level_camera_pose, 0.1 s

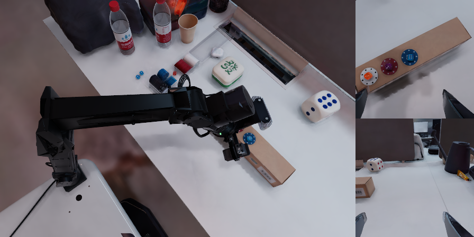R 226 595 -211, 77 5 63, 63 3 -77, 88. L 156 574 205, 56 82 11, 19 0 -98, 88. Camera 747, 0 92 39, 100 0 0
R556649197577505563563503423088 L539643301556582511519500402088

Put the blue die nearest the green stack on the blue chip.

done
